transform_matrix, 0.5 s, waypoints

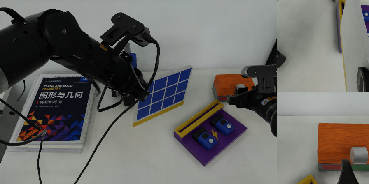R 443 -248 98, 87 0 -50, 0 -100 0, 40. L 334 38 240, 31 -52 -79, -80 -59 8, 6. Camera 6 29 581, 67 3 -74, 0 -100 -4
right matrix: 0.500 0.000 0.866 0.443 0.003 -1.000 -0.002 -0.248 0.866 0.003 -0.500 0.098; gripper: 0.040
left matrix: 0.512 -0.801 0.311 0.334 -0.611 -0.594 -0.523 0.038 0.604 0.078 -0.793 0.240; gripper: 0.006

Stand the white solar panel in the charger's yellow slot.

left matrix: 0.573 -0.778 0.257 0.386 -0.437 -0.556 -0.707 -0.025 0.693 0.293 -0.659 0.215; gripper: 0.000
